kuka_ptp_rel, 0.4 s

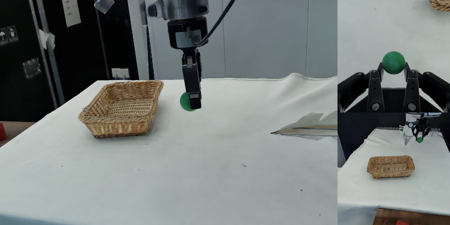R joints 36 -7 -25 -152 -7 144 5, 403 77 132, -3 -2 -100, 19 -98 2, 43. Camera 236 749 388, 30 -88 -37, -95 -28 -10

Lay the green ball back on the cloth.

PTP_REL {A1 4.18, A2 5.02, A3 4.80, A4 -7.61, A5 2.36, A6 11.77, A7 7.80}
GRIP(2.6)
